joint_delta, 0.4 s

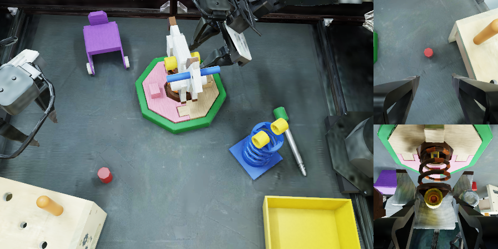R joints -39 4 27 57 44 -92, 170 -54 145, -18 69 -70, -96 -27 -2, 50. L joints 3 -34 40 -18 61 40, -41 209 210, -26 -40 -88, -85 53 1, 39. Camera -261 -11 699, 44 -4 -90, 1 -100 5

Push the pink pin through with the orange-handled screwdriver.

R500500501500500500499 L370518472528481428501
